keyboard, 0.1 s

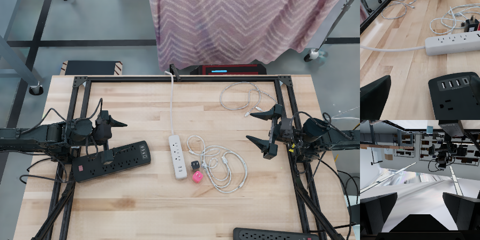R 251 826 373, -97 -6 25, -25 5 -97, 80. L -196 919 370, 86 45 22, 18 15 -97, 80. Camera 1037, 1 90 43, 100 -1 0

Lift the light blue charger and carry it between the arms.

L> a22 f6 w19 k2 q6 j5
